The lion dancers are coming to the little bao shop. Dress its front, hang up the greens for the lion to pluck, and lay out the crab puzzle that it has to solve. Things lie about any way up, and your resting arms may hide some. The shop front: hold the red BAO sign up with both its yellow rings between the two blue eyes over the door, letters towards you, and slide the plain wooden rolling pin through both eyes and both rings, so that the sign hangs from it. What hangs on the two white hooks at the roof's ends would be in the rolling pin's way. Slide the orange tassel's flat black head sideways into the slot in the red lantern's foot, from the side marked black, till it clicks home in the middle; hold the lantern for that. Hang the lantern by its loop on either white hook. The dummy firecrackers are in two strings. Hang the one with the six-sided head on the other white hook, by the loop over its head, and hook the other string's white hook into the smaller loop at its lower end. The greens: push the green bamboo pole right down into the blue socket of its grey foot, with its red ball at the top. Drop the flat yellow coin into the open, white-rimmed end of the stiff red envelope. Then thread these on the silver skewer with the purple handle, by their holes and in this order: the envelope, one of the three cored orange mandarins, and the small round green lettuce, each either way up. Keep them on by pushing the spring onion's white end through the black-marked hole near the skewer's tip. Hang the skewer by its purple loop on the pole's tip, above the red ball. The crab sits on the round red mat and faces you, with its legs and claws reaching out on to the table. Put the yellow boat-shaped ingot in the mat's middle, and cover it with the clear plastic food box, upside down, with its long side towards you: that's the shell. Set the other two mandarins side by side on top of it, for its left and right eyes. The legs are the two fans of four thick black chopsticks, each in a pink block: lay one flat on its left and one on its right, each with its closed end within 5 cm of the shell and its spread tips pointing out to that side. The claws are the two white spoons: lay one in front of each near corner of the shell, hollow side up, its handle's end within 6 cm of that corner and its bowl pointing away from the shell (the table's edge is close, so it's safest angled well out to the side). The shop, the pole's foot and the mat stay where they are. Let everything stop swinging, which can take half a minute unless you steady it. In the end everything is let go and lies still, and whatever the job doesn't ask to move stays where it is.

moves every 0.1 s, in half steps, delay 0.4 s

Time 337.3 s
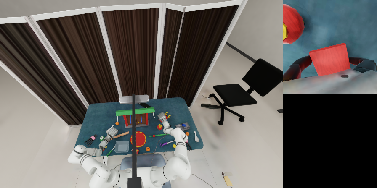C547 R549801422515599506465500594069e567712333 L414797373503600502542497591070e384700304

L506504502
hold
hold
hold
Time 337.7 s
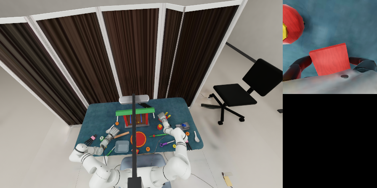C547 R549801422515599506465500594069e567712333 L417798374501600500545499589070e385700306

hold
L504518498500502502500
L506536498
L506540496
L502534498
L498528498
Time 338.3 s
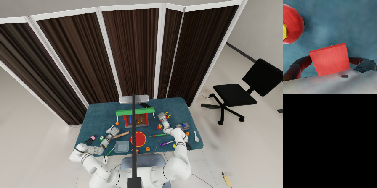C547 R549801422515599506465500594069e567712333 L417799374500600500545500589070e386701306

L500526498
L497514488
L496504480
L492500471
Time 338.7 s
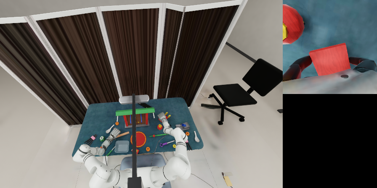C547 R549801422515599506465500594069e567712333 L418806374500600500546500589070e388707307

L490500469
L490500467
L490500469
L485464483502492494500
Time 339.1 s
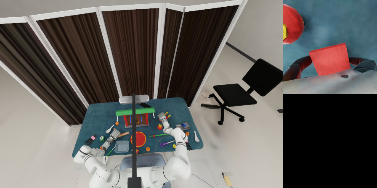C547 R549801422515599506465500594069e567712333 L418808371500600500546500589070e388710305

L480430495507486488500
L472442502511478481500
L470478496510472475500
L476504494508470475500
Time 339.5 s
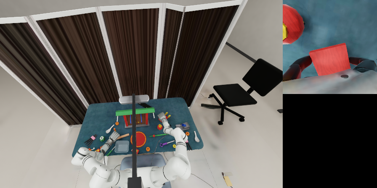C547 R549801422515599506465500594069e567712333 L416806365501600500545500589070e385708301

L484510501508470475500
L488514501506468474500
L488514503504470478500
L494508502503480486500
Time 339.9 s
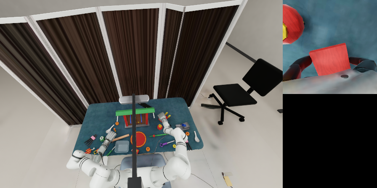C547 R549801422515599506465500594069e567712333 L411799365516598508527487595070e382708296

L492504501503478484500
L492504501504470478500
L490502499502466478500
L490498497502466478500
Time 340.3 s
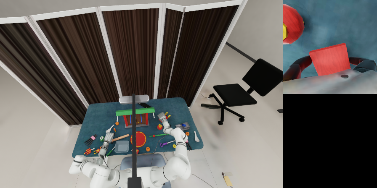C547 R549801422515599506465500594069e567712333 L410802365528595514509482598070e383715291

L492494495502464476500
L492492493500464478500
L496494496499478486500
L496498500500492494500
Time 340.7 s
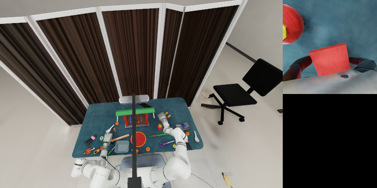C547 R549801422515599506465500594069e567712333 L409803365537590522487481597070e384720288

hold
hold
hold
hold
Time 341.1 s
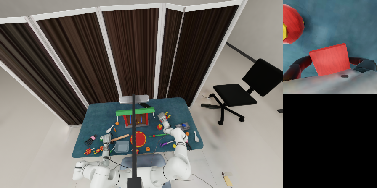C547 R549801422515599506465500594069e567712333 L408801364543586530468484593070e385723285

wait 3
R514482479508490497490 L498498500500500500515
R527462460516480495490 L498498500500500500515
R533464458516482495490 L500500500500500500509
R531464458517482493490
R528460452519478493490
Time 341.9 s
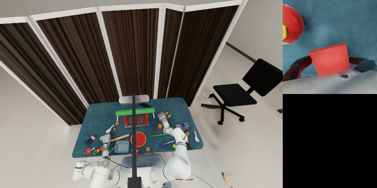C547 R549800422515599507463499593069e569711333 L408802364543585530467484593072e385723285

R527466458517482493490
R525466458517480491490
R522460449519476491490
R523470460515482493490
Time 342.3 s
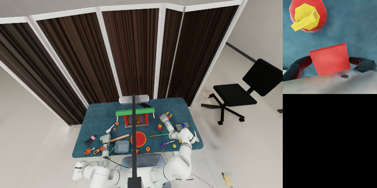C547 R554793414517596522450489586069e580707328 L408801364543585530467484593079e385723285

R517468459517482491490
R512458451521476490490
R511472461515484493490
R507470462515484491490
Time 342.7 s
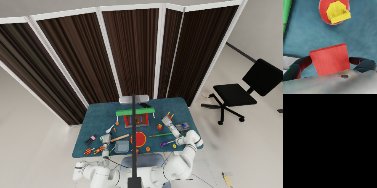C547 R559785405518592536438482576069e589703323 L408801364543585530467484593079e385723285

R498458452521476490490
R501470464515484493490
R494470467515484491490
R483458459519478487490
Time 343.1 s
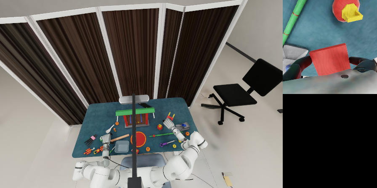C547 R560777396517584551426477563069e594701318 L408801364543585530467484593079e385723285

R487470465515484491490
R480470470513486493490
R466462465517480489490
R470466468515482491490
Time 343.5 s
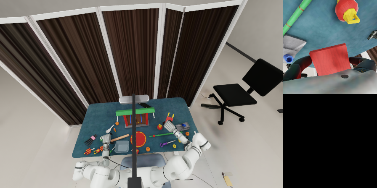C547 R559771390516577562417476550069e597699316 L408801364543585530467484593079e385723285

R466470473513486493490
R454466472515484491490
R444462472515482491490
R442464476515482491490
